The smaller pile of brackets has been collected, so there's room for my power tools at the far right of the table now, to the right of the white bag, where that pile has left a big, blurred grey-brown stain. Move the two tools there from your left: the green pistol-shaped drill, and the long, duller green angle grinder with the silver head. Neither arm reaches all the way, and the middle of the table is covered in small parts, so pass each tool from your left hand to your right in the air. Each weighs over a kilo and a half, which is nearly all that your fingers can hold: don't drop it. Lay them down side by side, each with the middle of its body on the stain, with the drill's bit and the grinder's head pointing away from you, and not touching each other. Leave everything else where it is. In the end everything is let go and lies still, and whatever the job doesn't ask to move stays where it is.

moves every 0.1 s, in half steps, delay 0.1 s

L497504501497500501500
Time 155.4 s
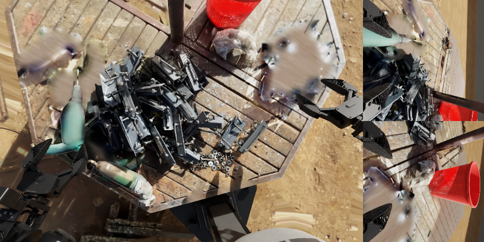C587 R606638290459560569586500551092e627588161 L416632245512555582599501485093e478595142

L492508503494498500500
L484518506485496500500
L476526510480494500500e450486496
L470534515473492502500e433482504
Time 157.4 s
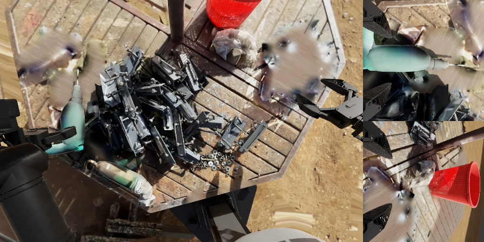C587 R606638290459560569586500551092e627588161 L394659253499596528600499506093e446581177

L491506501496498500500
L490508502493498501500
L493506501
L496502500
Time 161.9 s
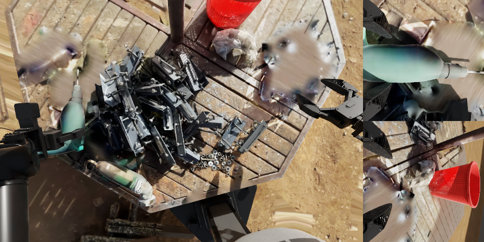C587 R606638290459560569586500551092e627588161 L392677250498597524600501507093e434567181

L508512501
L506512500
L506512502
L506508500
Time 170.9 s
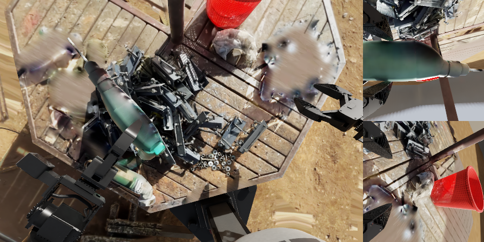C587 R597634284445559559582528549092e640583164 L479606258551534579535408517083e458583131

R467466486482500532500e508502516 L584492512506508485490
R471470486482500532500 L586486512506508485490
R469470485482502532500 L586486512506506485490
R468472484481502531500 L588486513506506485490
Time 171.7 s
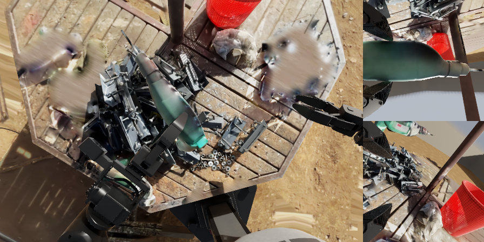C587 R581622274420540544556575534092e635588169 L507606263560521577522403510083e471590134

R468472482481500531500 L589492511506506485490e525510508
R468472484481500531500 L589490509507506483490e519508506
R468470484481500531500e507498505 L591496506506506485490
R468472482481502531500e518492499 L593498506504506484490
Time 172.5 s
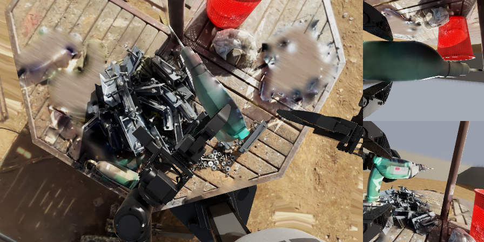C587 R567611267408511537516598511092e632590170 L533608267565509575509400504083e478594138

R480490481487498516500 L556488502505504489490
R480494481487498516500 L559486503505506489490e496504514
R489494489492498510500e528484496 L548484500504504491490e484500513
R490496492492500508500e538480498 L542486498505506493490
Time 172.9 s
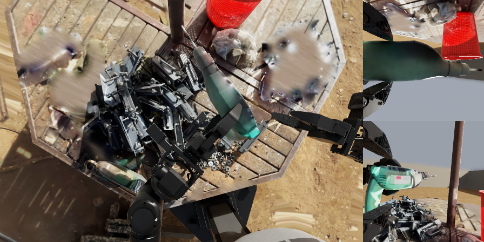C587 R563609265407503536505600505092e635588169 L539609269565506575505400503083e479594140

R490498487492498508500 L544486494503506493490
R488498486492498508500 L540484497503504493490
R494496493493498506500 L538484498503504493490e496502509
R494496493493498506500e517490501 L533484499505504493490e489500511
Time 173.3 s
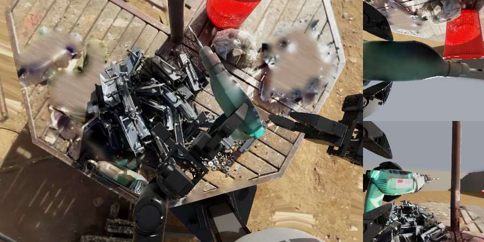C587 R561608263407499536499600500092e638586169 L543610269566504575503400503083e478594141

R497498497e521488502 L530484495504504495490
R496500494497498503500 L533484494502504494490
R496498494496500505500 L532484496502504494490
R497498497 L529484497504504495490e496502509
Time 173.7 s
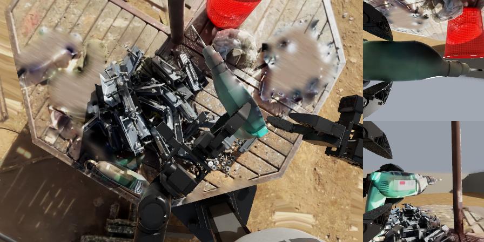C587 R560607262407497535496600498092e639586169 L545610269567503574502400502083e476594142

L525484497504504495490e494500508
Re514492502 L522484494502504496490
Re514492502 L522482494
R502502496 L522482494
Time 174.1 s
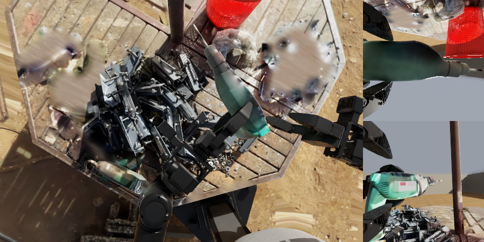C587 R560607262407496536495600498092e639585169 L545610270567503575503400502083e475594143

L522480494504504495490
L517484496
L510490498
L504494500
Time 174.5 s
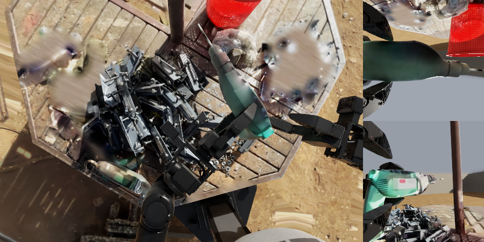C587 R560607262407497535496600497092e640585169 L548608269568501574501400501083e476595143

L503496499
hold
hold
R493500501
R485500500
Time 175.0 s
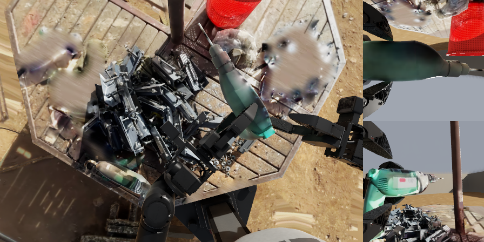C587 R560607262407497536496600497092e640585169 L548608269568501573501400501083e476595143

R467500501
R453500504
R450500505501502498500
R456498506e495504502
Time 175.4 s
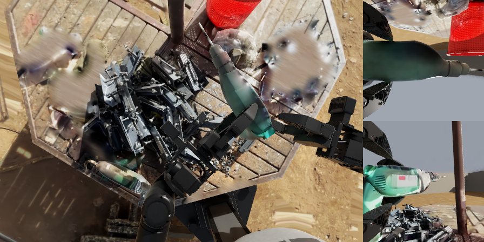C587 R552608262407498536497600497092e637587169 L548608269568501573500400500083e476595143

R466496503e506500507
R476500496
R481500499
R483500504
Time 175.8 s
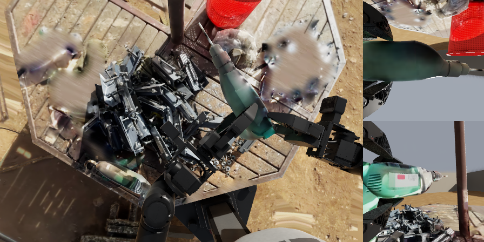C587 R547608262407498537497600497092e637587169 L548608269568501573500400500083e476595143

R482498506e507500509
R485498505e511498509
R485498500
R487498501
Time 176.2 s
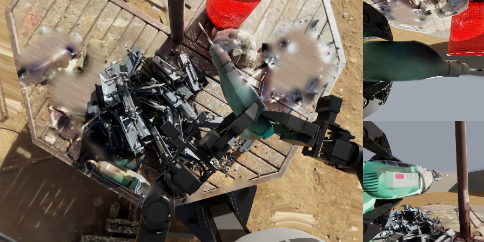C587 R544608263407498537497600497092e637587170 L548608269568501573500400500083e476595143

R488498503
R492498503
R496498500e508498506
Re508498506
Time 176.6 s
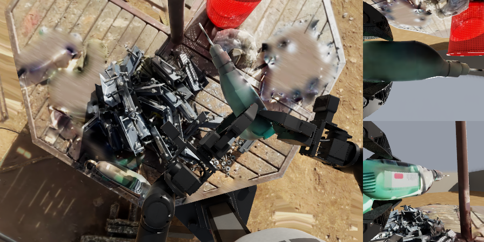C587 R542608263407498537497600497092e636588170 L548608269568501573500400500083e476595143

hold
hold
hold
R500500500500500500460
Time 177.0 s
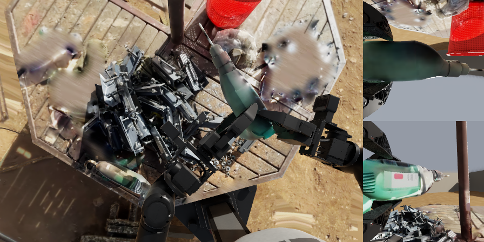C587 R542608263407498537497600497092e637587171 L548608269568501573500400500083e476595143

R500500500500500500460
R500500500500500500460
R498502499500500500460
R500500500500500500460
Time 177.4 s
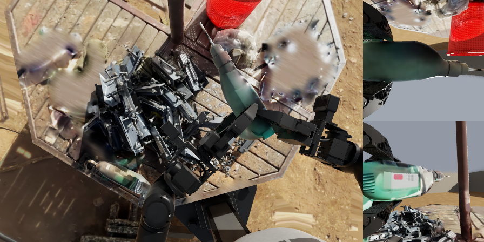C587 R542607263407498537497600497082e637587171 L548608269568501573501400500083e476595143

R500500500500500500460
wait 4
R498496499 L500506500
R497492501501500503490 L498510499497500501490
R497488501 L499516497497500503504
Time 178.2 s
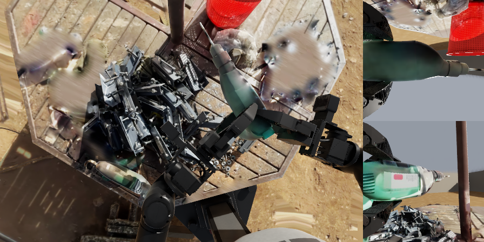C587 R542608263407498537497600497082e637587171 L548608269568500573500400500083e476595143

R497484501502500505490 L499520497
R497480503504500506490 L499522497494500504507
R497478503504500506490e510496506 L498526495494500504500e485496500
R497476503504500506490e512496507 L498528495494500504514e482496501
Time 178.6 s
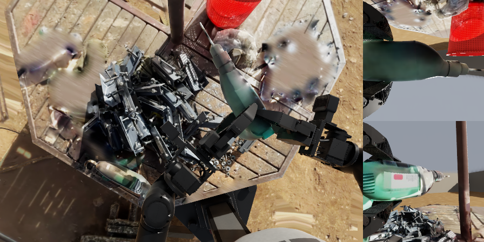C587 R542608263407498537497600498082e637587171 L548608269568501574500400501083e476594143

R497474501504500506490 L499528493496500505500
R498472504503500508490 L499528493495500507508
R499470508503500508490 L496532494492500508500
R501470509504500506490 L487536486492500508500
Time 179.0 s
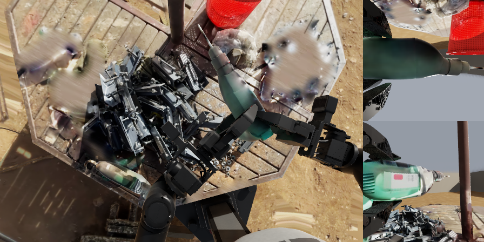C587 R542608262407498536497600498082e639587171 L548607269568500574500400500093e474594143

R500470511504502506490 L479536478493500506500
R502470512503502508490 L466536466493500506500
R502470512503502508490 L462534462493500506500
R501474509504502506490 L469540470492498508500
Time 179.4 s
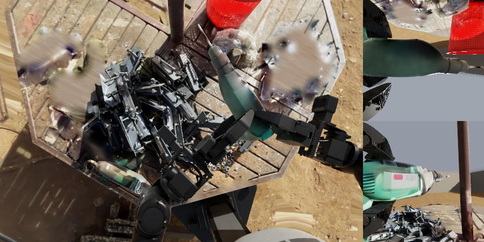C587 R542607263407497536496600498082e639587171 L544606264568498573498400499093e471592140

R500480506 L473544476492498510500
R499486502 L475540477492500510500
R498494499 L473540478492500510500
R498494499 L478540480492500508500
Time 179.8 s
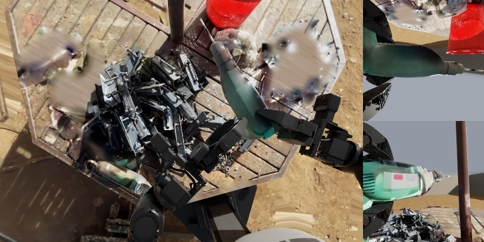C587 R542605264407495537495600499082e639587171 L541605260568498573499400499093e468590136

R498496499e507498505 L481542483492498508500
Re508498506 L486542487492498508500
L485540489492498508500
R499502497 L481540488492500510500
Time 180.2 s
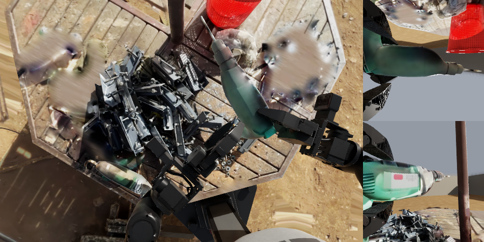C587 R542604264407495537494600499082e639586172 L540605259568497573498400498093e467588134

L479538487492500510500
L482538486492500508500
L488540488492498508500
L490544494492498510500
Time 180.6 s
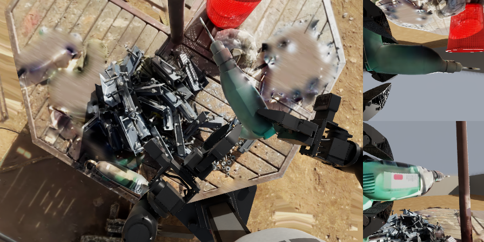C587 R542604264407495537494600499082e639586172 L538604257568497573498400498093e466587133

L491542496492498510500
L491542496492500508500
L491544496492500508500
L491544496492498510500
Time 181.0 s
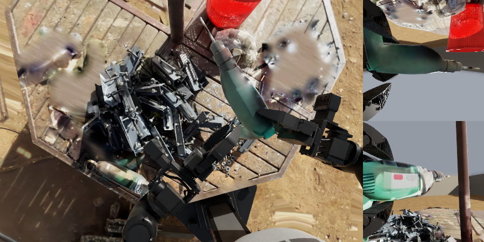C587 R542604264407495537494600499082e640586172 L538606257568498573498400499093e466587132

L494530498493500506500
L496516498
L498510499
L498506499
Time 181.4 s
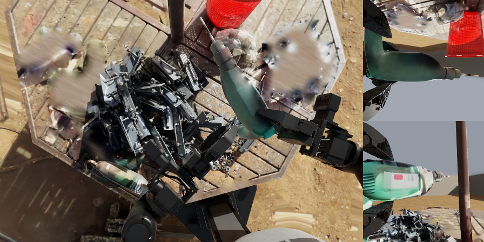C587 R542605264407495537494600499082e640586172 L537609257568501573501400501093e465587132

L500504500
hold
hold
hold
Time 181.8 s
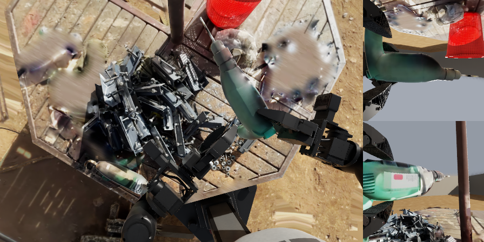C587 R542605264407495537494600499082e640586172 L537609257568502573501400502093e465587132

R506502500 L496502498499498502500
R512504503501502498490 L493502497498498504500
R526508511502504494490 L483500495495496507500
R539508516503508493490 L474500494492496508500
R553512522504510491490 L465500490492494510500
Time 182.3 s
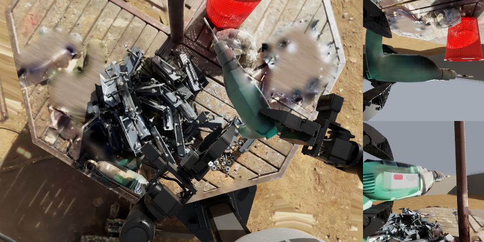C587 R546606265408496539496600500082e641585171 L534610255567508574505400506093e464585130

R562516524505512489490 L458502487490492513500
R567518526504512486490 L451502484487492514500
R569520527504514484490 L447502482485492515500
R569518527505514487490 L444504483487490516500
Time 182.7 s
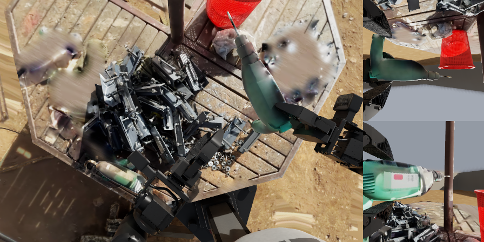C587 R559609270412502547504600502082e645582168 L524612252561522576515402516093e460580124

R569516527505512487490 L447502482487490516500
R571518528504512486490 L447504482485490515500
R574522531504514484490 L446502484487490516500
R574522531504514484490 L445504481486492518500
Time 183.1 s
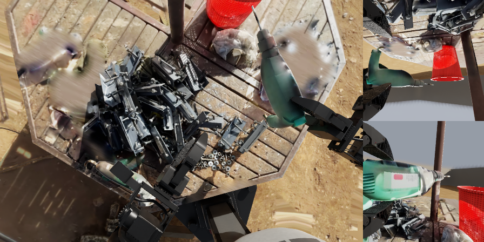C587 R571612275416508554512599504082e648579166 L513614249552537577525407528093e457574119

R572520530504514484490 L445502481485492515500
R571522532504512484490 L446502484487490516500
R570526534504512484490 L446504484486490518500
R570530536505510483490 L449504481487492516500
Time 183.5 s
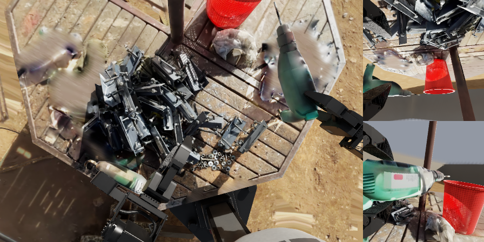C587 R584617280422514561521598504082e650577166 L502616245541552575534415540093e454568115

R569530538506508481490 L449504481487492516500
R565530541507508479490 L451510477485490515500
R568528546506508481490e506504522 L454510476487490516500
R566528545506508481490 L455512472487492516500
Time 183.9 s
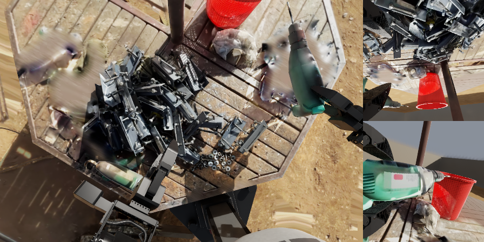C587 R595624285426521564532595505082e652576169 L492618240530564571541424551093e453564112

R568528546507508479490 L456514471485492515500
R568526546507508479490 L456516471485490515500
R569526548507508479490 L458516471487490514500
R570526549507508479490 L459518470487492514500
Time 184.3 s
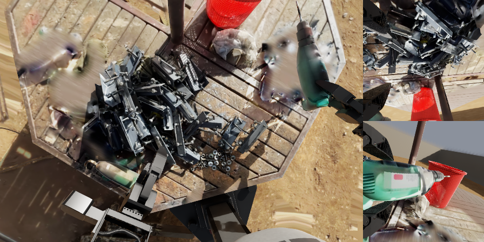C587 R606631292432529567544590506082e653577173 L483622234518574565545435561093e453560110

R570524549507508479490 L457518469487492516500
R568526546506508481490 L459518470487490516500
R568526546506508481490 L459518470485490515500
R569526547507508479490 L460518470486490513500
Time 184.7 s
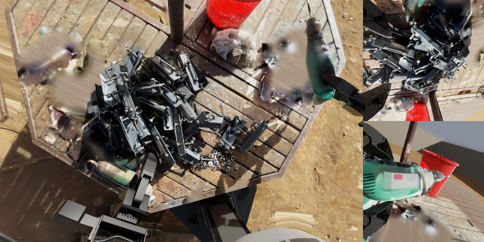C587 R618638298438535570554584506082e654577178 L474627227505582557548448571093e455559108

R569526547507508479490 L458516471487492514500e514502493
R567526548507508477490 L459518470487492516500e516504494
R564528549506506474490 L459518470487490516500
R559532551508506471490 L462520471487490514500
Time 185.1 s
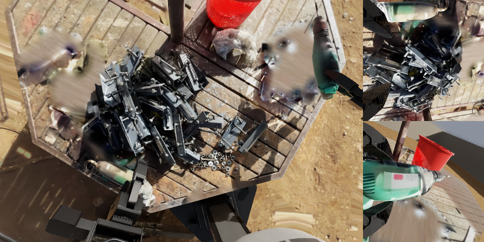C587 R628646305446542573566575505082e655578184 L465631221491587548550462578093e456559107

R556534554508506466490e489514532 L465524470486490513500
R547538552507506462490 L467530469486492513500
R544540555508506460490 L473532471488492512500
R541538556509506458490 L478538469489492511500
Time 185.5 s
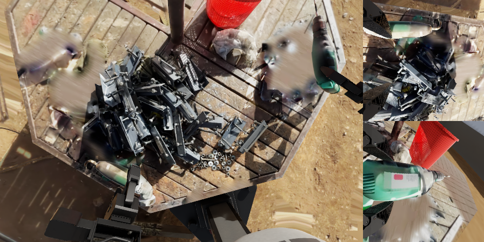C587 R635656312458551575581558506082e652580190 L457636215479590539549475584093e457560107

R542538555507506457490 L484542471489492511500
R538536549507504457490 L486546470489492511500
R535534545509504458490 L492548473490492509500
R530532537508504460490 L493548471490492509500
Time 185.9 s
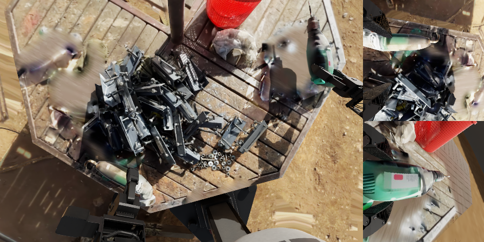C587 R640667318474559576594534506082e649583195 L453645209469590530546486588093e460563107

R527526529508502464490 L494544474490494509500
R524510525508502475490 L499530482494496504500
R522502525507504477490 L499524487494496504500
R524498525509504478490 L495522487496496505500
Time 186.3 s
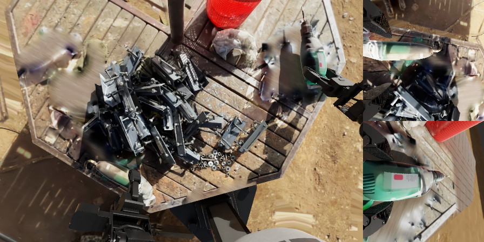C587 R641675319484562577598518506082e645585198 L452651205464590524544494590093e463567108

R521498522509502480490 L497522488497496503500
R522496520507502483490 L499516491e520512500
R524490521508502486490 L500512494497498503500e519512501
R523486523507502488490 L498512495
